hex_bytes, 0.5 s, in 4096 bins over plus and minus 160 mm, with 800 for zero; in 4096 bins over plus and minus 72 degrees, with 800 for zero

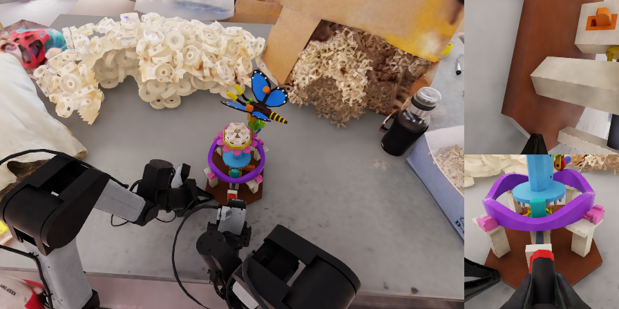R -1 678 342, 9 23 97, 99 5 -11, 16. L -66 741 409, 78 53 33, 52 -85 12, 0. Camera 761, 0 80 61, 100 0 0

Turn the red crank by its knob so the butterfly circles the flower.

6AC82A82E8567D27E5FC6800800800800800800FF3
